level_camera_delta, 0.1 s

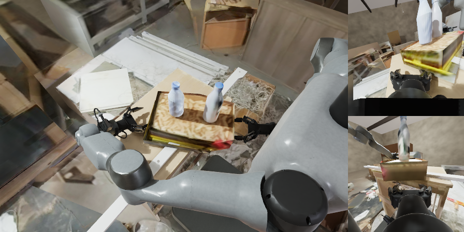R 272 803 463, -95 26 17, 18 0 98, 89. L -131 782 525, 72 34 61, 56 25 -79, 89. Camera 802, 0 83 55, 100 0 0

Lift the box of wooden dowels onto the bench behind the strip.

R491500501500500500500 L506503504500501500500
